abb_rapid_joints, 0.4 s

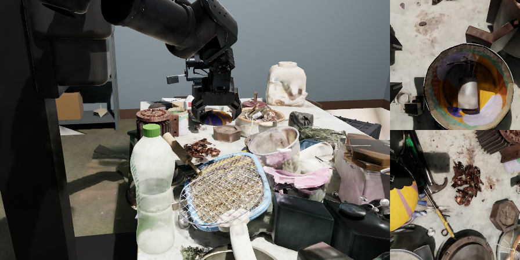R joints -12 -87 34 -126 -33 28 45, 334 -281 202, 9 50 -86, 98 -17 0, 87. L joints -83 41 -122 -98 -33 -22 -42, 374 130 78, 2 -16 -99, 5 99 -16, 38. Camera 133 -1102 476, 16 92 -34, 99 -17 1
T_ROB_R: MoveAbsJ [-12.0,-86.8,34.4,-125.7,-33.5,28.0,44.8], vmax, fine, tool0;
T_ROB_R: g_MoveTo 86.9;
T_ROB_L: MoveAbsJ [-83.0,40.5,-121.7,-97.9,-33.1,-22.3,-41.6], vmax, fine, tool0;
T_ROB_L: g_MoveTo 38.1;

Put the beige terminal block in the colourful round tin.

T_ROB_R: g_MoveTo 46.1;
T_ROB_L: MoveAbsJ [-81.8,41.1,-121.3,-95.5,-42.0,-29.1,-45.0], vmax, fine, tool0;
T_ROB_L: g_MoveTo 39.1;
